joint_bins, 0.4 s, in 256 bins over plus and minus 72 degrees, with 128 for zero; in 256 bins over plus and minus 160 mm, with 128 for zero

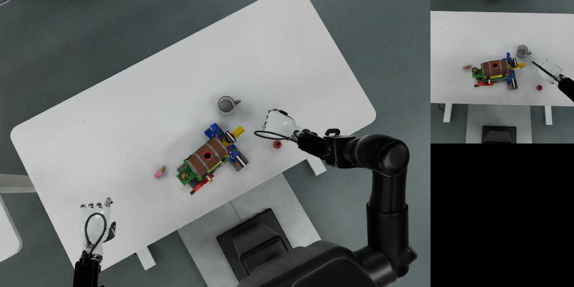R joints 108 -24 -68 100 -86 -30 -23, 413 -219 83, -11 13 -99, 78 62 0, 46, tips -68 125 182, -65 184 195, -65 125 143, -84 131 131, -103 137 120. L joints -22 78 -69 -94 97 -24 -15, 417 345 255, 3 -38 -93, 92 -35 18, 53, tips 38 103 195, 40 187 209, 45 124 155, 66 127 146, 87 134 139. Camera 343 54 1395, 9 -5 -99, -48 -88 0

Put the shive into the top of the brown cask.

116 129 132 134 117 128 109 121 128 128 128 128 128 128 128 128 128 128 128 128 128 128 128 128 128 128 128 128 128 128 156 128 128 128 128 128 128 128 128 128 128 128 128 128 128 128
